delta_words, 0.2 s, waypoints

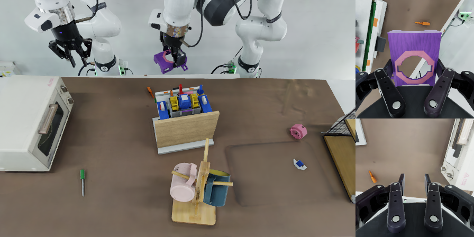R -341 540 625, 0 100 0, -99 0 -14, 36. L -16 588 718, -11 96 25, -52 -27 81, 76. Camera 884, 2 81 58, 100 -2 0

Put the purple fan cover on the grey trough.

R open 1 L left 6 up 22 near 34 tipaway 5 ccw 23 tipright 5 close 41
